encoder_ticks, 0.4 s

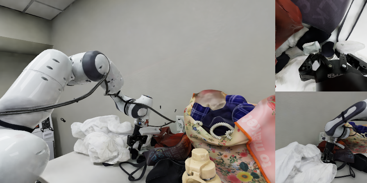R joints 12 37 -3 -95 26 127 -82, 647 171 59, -10 30 -95, -95 25 18, 63. Camera -60 -444 427, 79 62 -1, 61 -78 -8
2186,2468,2010,962,2342,3487,1114,63

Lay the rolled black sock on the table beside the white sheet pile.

2179,2482,2026,949,2372,3526,1096,64
